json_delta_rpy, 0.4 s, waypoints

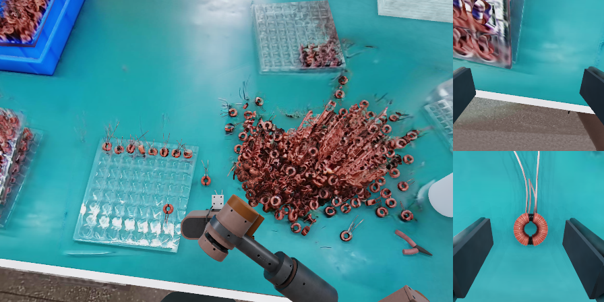R 468 -105 26, 34 0 -94, 1 -100 1, 53. L 454 430 136, 1 2 -100, 5 -100 -2, 78. Camera 337 -126 786, 37 0 -93, 1 -100 0

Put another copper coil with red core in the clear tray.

{"right": {"position": {"x": 3.3, "y": -0.1, "z": -10.4}, "rotation": {"roll": -0.1, "pitch": 0.0, "yaw": 0.0}, "grip": 0.63}, "left": {"position": {"x": 0.0, "y": 0.0, "z": -0.1}, "rotation": {"roll": 0.1, "pitch": 0.0, "yaw": 0.0}, "grip": 0.99}}
